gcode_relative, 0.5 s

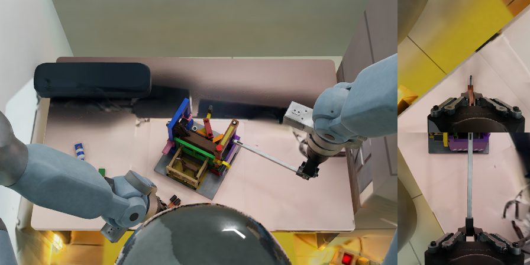R 384 -279 146, 0 1 -100, 82 -57 -1, 14. L 381 43 13, 22 -26 -94, 77 64 0, 9. Camera 5 8 1215, 43 -5 -90, -11 -99 0

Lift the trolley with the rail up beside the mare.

T1 G91 G1 X0.0 Y0.0 Z0.0 A0.0 B0.0 C0.0 S0.0
T2 G91 G1 X0.2 Y-0.4 Z26.9 A0.0 B0.0 C0.3 S0.0
